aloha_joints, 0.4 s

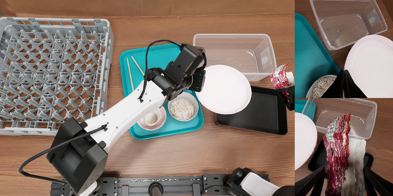R joints -41 78 76 -68 -30 -50, 275 -388 240, 56 14 -81, 23 -97 0, 61. L joints -45 108 86 -24 6 -28, 354 -134 178, 39 -57 -73, -43 -81 40, 4. Camera 71 36 790, 33 0 -95, -3 -100 -1
[-0.791, 1.884, 1.500, -0.422, 0.107, -0.490, 0.04, -0.711, 1.369, 1.319, -1.183, -0.529, -0.872, 0.65]

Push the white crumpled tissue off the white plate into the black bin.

[-0.789, 1.899, 1.504, -0.423, 0.111, -0.490, 0.00, -0.720, 1.366, 1.323, -1.183, -0.563, -0.882, 0.59]
